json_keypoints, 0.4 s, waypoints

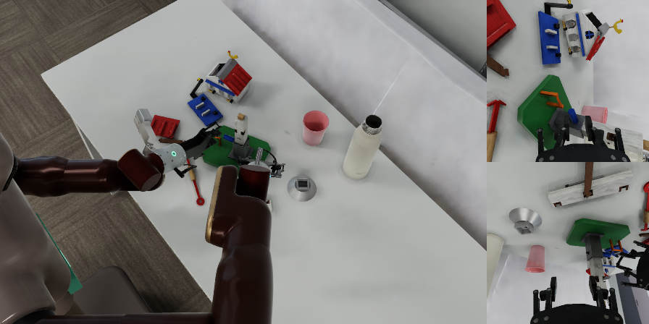R 543 -73 162, 46 44 -77, -69 73 1, 51. L 516 85 96, 86 15 -49, 51 -5 86, 25. Camera 154 -519 1218, 30 39 -87, 80 -60 0
{"right": {"points": [488.2, -126.4, 254.3, 568.0, -99.0, 161.8, 518.9, -47.1, 162.4]}, "left": {"points": [413.5, 66.5, 155.4, 527.4, 83.9, 115.3, 504.8, 85.9, 76.7]}}

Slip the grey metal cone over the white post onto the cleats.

{"right": {"points": [569.1, -210.4, 147.5, 649.6, -167.1, 61.9, 593.3, -122.3, 61.9]}, "left": {"points": [393.9, 86.4, 127.4, 515.2, 80.7, 113.5, 502.8, 101.2, 73.9]}}
